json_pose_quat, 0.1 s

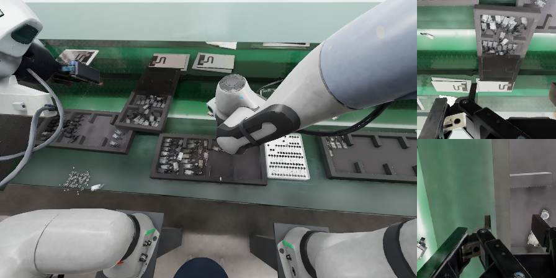R 407 -17 46, 8 -1 -100, -100 4 -8, 53. L 350 366 400, 51 -1 -86, 0 100 -2, 88. Camera 43 10 704, 47 7 -88, 8 -100 -3
{"right": {"position": [0.407, -0.017, 0.046], "rotation": [0.025, -0.691, 0.721, -0.029], "gripper": 0.053}, "left": {"position": [0.350, 0.366, 0.400], "rotation": [0.265, -0.004, 0.964, -0.008], "gripper": 0.088}}

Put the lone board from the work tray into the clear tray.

{"right": {"position": [0.394, -0.013, 0.050], "rotation": [0.014, -0.607, 0.795, -0.020], "gripper": 0.038}}
